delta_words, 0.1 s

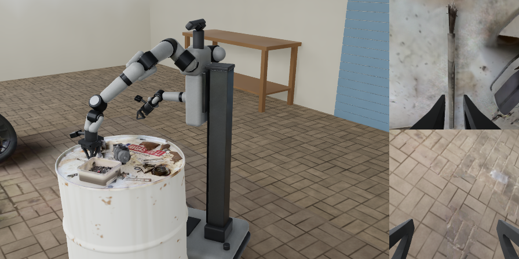R -363 881 2705, -59 68 44, 40 -24 89, 89. L -465 764 1728, -9 99 6, 48 -1 88, 18. Base. Camera 794, 0 34 94, 100 0 0

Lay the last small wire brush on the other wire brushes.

R close 1 L down 7 near 1 open 1 B500500500
